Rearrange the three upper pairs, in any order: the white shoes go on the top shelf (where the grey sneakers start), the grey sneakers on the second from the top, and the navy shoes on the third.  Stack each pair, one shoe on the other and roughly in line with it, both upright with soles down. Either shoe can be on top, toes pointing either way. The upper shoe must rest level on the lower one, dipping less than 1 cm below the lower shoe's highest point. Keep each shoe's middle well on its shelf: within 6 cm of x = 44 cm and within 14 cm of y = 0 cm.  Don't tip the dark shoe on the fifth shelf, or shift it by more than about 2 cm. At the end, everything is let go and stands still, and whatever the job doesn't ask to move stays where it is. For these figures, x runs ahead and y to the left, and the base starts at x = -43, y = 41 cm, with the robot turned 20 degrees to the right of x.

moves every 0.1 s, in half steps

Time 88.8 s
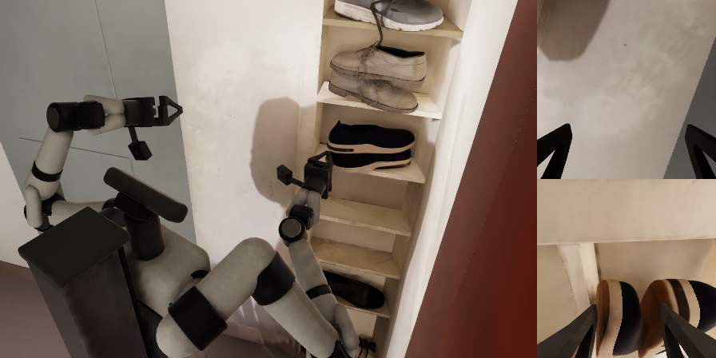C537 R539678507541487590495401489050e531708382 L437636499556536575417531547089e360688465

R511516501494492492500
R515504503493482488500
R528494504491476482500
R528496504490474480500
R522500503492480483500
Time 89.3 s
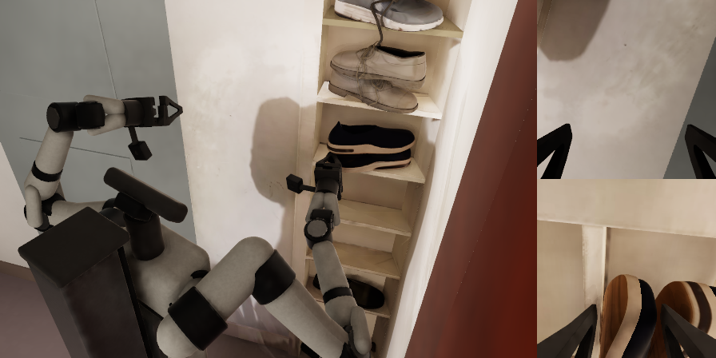C537 R543680508523491597485401494051e535701376 L437636499556536575417531547089e360688465

R517500502495486486500
R504500502498492494500
R504498499
R500496500
hold
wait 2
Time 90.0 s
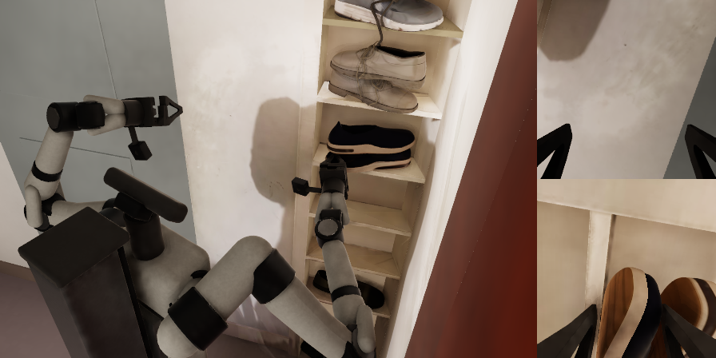C537 R545680508518492598481402495051e537698374 L437636499556536575417531547089e360688465

hold
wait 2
R497502487
R495502474
R492500460
R495508454498504501500
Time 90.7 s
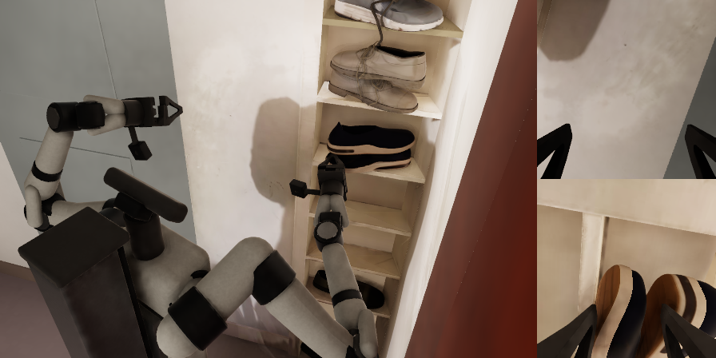C537 R543678503517491598480402494051e537697371 L437636499556536575417531547089e360688465

R492506470498508501500
R490508490497512500500
R493508510497508500500e501498514
R497502522e504496525
R513494530
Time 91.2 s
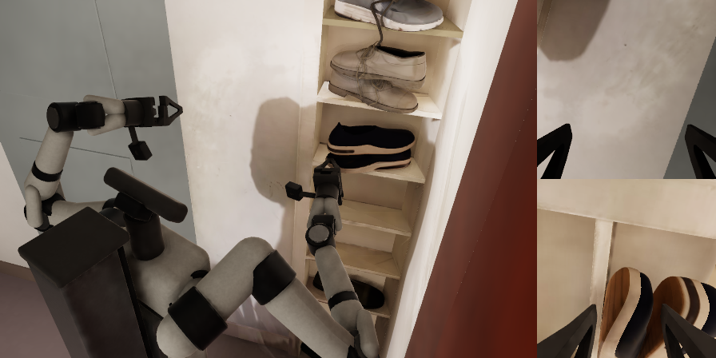C537 R542680503522493597481402497051e537696370 L437636499556536575417531547089e360688465

R512492536
R504502535
R498502530
R498500517500500497460
R496502508500500497460
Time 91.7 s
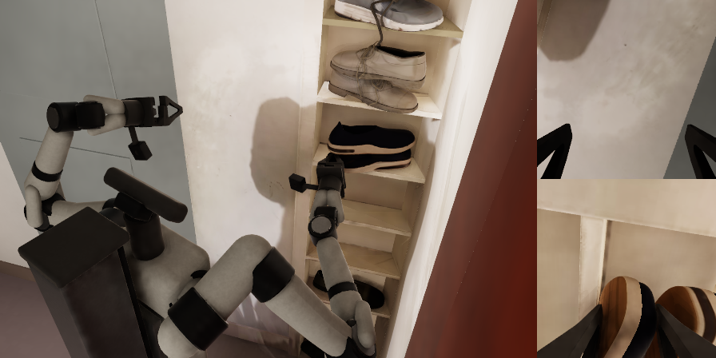C537 R544679509523492597481402496042e537697376 L437636499556536575417531547089e360688465

R497502502500500497460
R496500501500500500460
R496500501500500500460
R499490498
R500478497
R499472496
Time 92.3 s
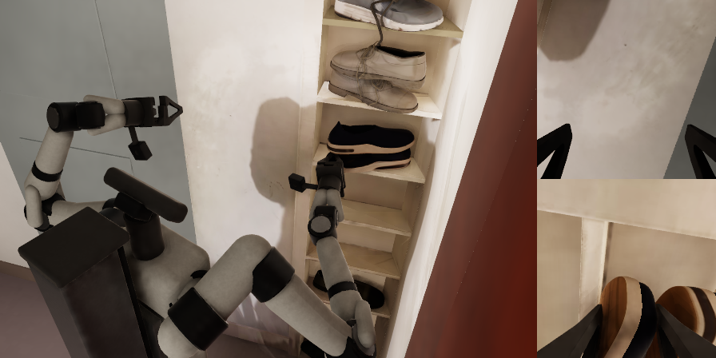C537 R544679509523494597482402498042e537697376 L437636499556536575417531547089e360688465

R499464496
R501468494e509478498
R502472496505500496490e507482500
R502476496506500495490
R502480496505502496490
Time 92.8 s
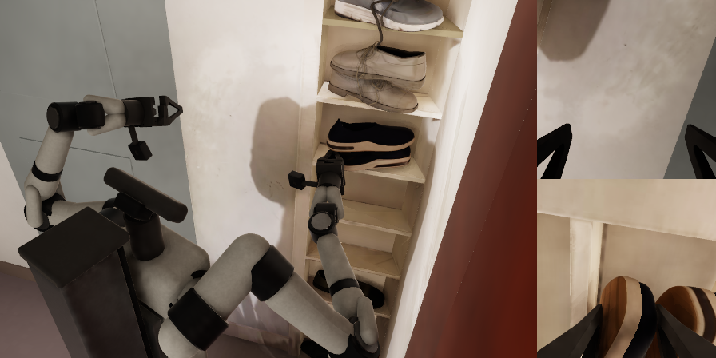C537 R543677509522495597483402498042e538695376 L437636499556536575417531547089e360688465

R503480498
R502482499
R499484498
R500490497
R502492499
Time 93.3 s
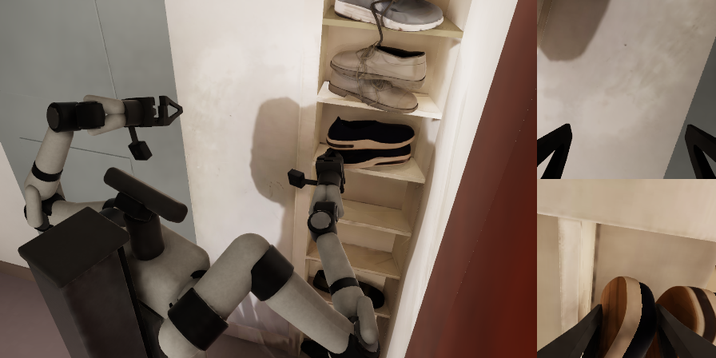C537 R543675509522493597482402497042e538694376 L437636499556536575417531547089e360688465

R504496499
R503498500
hold
hold
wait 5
R497504490500508500490
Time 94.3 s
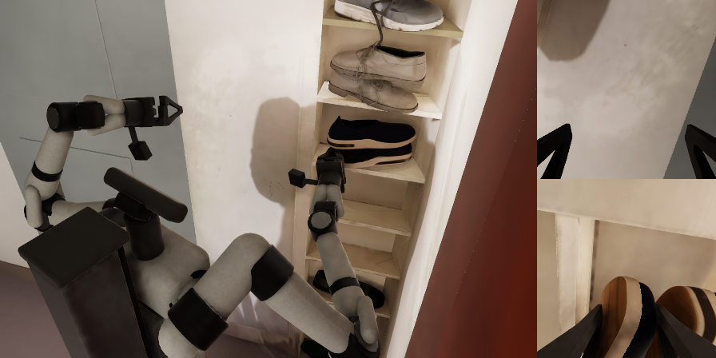C537 R544674508524492597481402497042e538694376 L437636499556536575417531547089e360688465

R495508481500516500490
R482512471498526501490
R480518465497534502490
R485528464498534504490
R486536468500532503490
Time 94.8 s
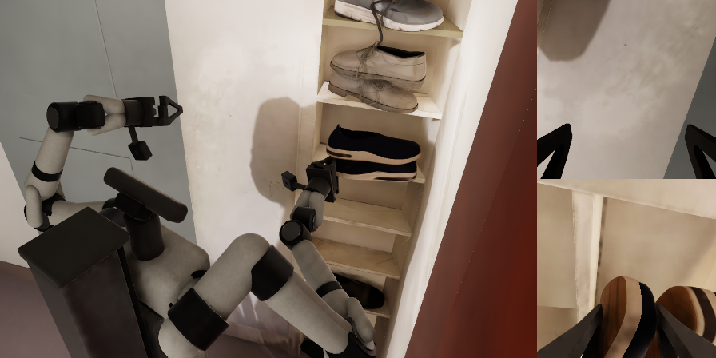C537 R543677500550492586480402502042e536697377 L437636499556536575417531547089e360688465

R487572480500520503490e487520513
R490606493498508501490e480536500
R499638498
R496652498
R488658501496496505490
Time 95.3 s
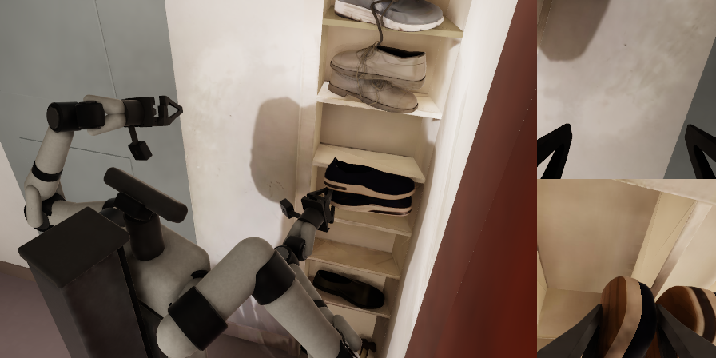C537 R542703497556490582478403503042e530707377 L437636499556536575417531547089e360688465

R488652504496496508490
R497616515498488507490
R496586528499476506490
R502542539501468504490
R506518544499464506490
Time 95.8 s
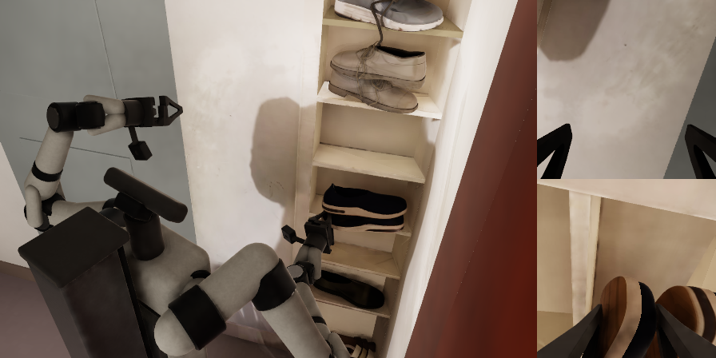C537 R543725503541492591480402501042e525715377 L437636499556536575417531547089e360688465

R503510540500466503490
R504508532500474500490e497508512
R499522516500486503490e482526506
R485536507499494506490
R478538501498496507490
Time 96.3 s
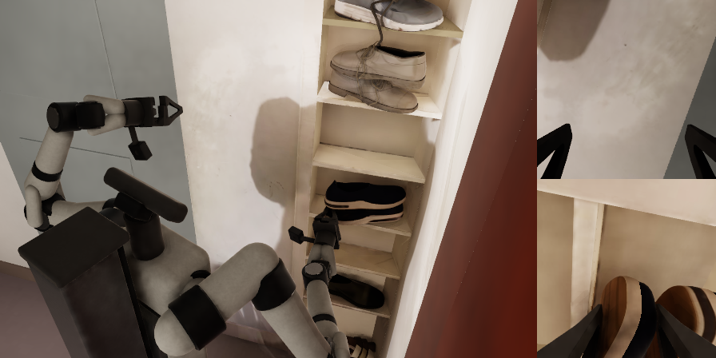C537 R546727508528492596479402498042e525715379 L437636499556536575417531547089e360688465

R483526501
R487506503500498503514
R487506503500498503513
R485506504500496503512
R490514503
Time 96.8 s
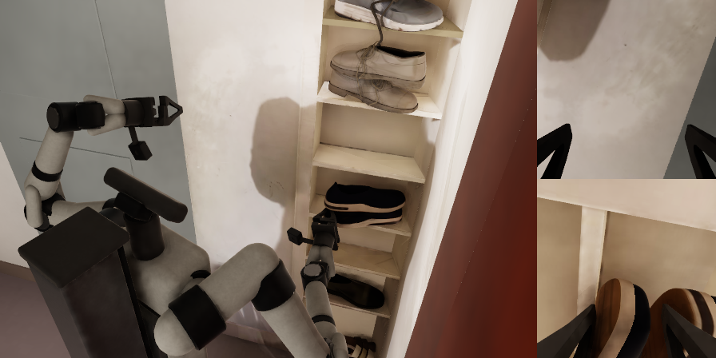C537 R545727508527491596479402497052e525716379 L437636499556536575417531547089e360688465

R491514502
R493514500
R494514499
R497512500
R497508500
R497506500
R499504498
R500504500
R500504500
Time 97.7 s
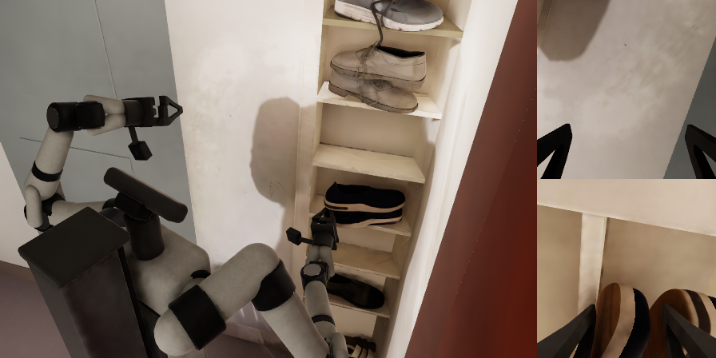C537 R544728508526491596480402497052e525716379 L437636499556536575417531547089e360688465

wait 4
R500508500
R500512500
R500510500
Re490514497
R495502484e488516481
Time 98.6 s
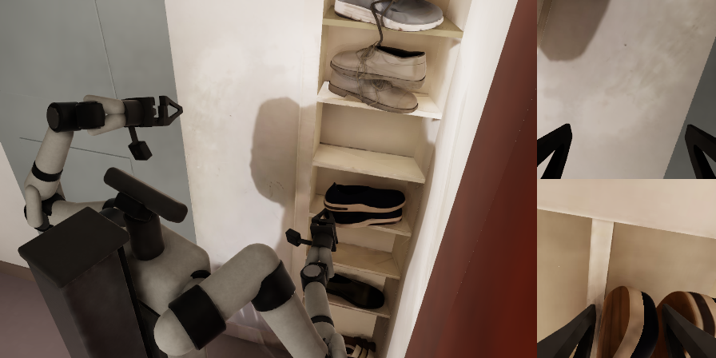C537 R543729508526492596481402497052e524717378 L437636499556536575417531547089e360688465

R494502469
R487502447
R492504430
R502480438497504500500e497498434
R513456455498506501500e500496447
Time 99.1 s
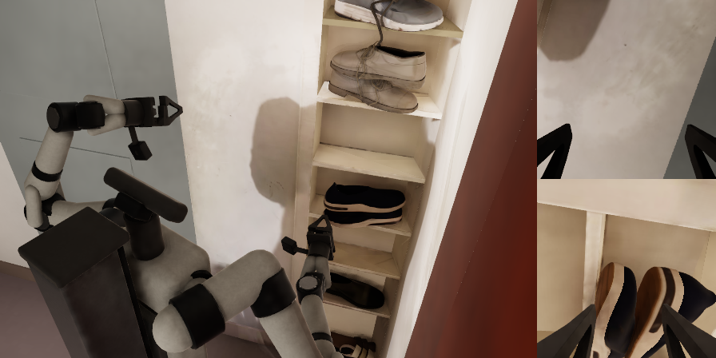C537 R541725497526492596482402497052e524716367 L437636499556536575417531547089e360688465

R524412472501506502500
R525388480501506504500
R537368482502508503509
R533364484502508503509
R532368483502508503505
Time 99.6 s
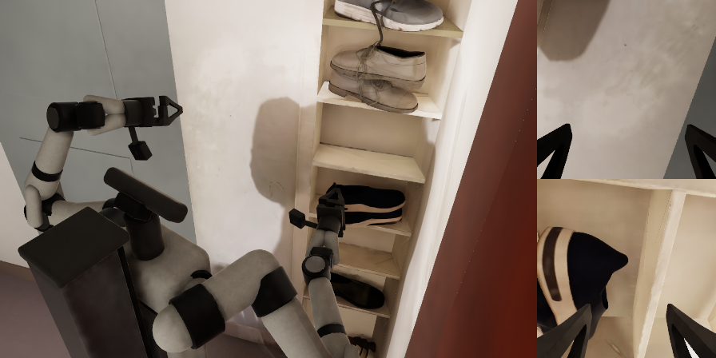C537 R546696492531492595487401496060e530706361 L437636499556536575417531547089e360688465

R529368482502506503500
R529368482502506503500
R529366482502508503500
R528366484502508503500
R531352481502508496500e531330488
